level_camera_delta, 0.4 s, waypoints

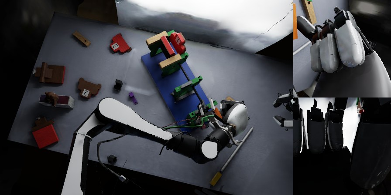R 458 843 163, -77 63 9, 2 16 -99, 27, tips 44 100 71, 47 47 76, 26 78 11, 41 75 -2, 54 74 -18. L 259 874 158, 2 100 3, 89 -3 45, 14, tips 40 -91 73, 40 -50 76, 23 -72 15, 36 -75 1, 52 -72 -12. Camera 985, 0 97 24, 100 0 0

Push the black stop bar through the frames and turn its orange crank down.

R500500500500500500505t500499500i500500500 L496500509500500500486t500500500
